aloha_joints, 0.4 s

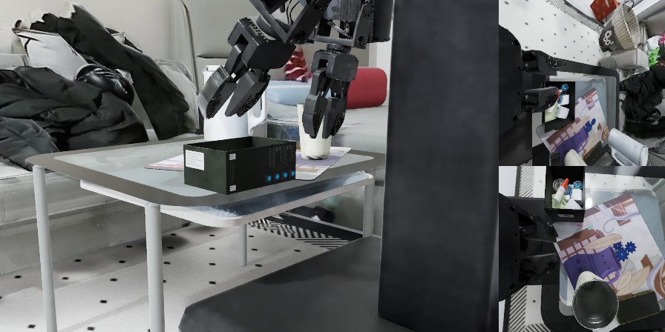R joints -18 -51 88 -133 -94 1 -76, 116 -81 77, 17 10 -98, 1 -99 -10, 29. L joints 62 57 -34 -136 28 -8 55, 97 199 138, 67 0 -74, 1 -100 0, 30. Camera -510 720 198, 71 -68 -18, -69 -72 0
[1.090, 1.002, -0.588, -2.380, 0.494, -0.142, 0.961, 0.36, -0.314, -0.892, 1.530, -2.322, -1.649, 0.018, -1.319, 0.36]

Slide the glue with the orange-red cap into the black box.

done
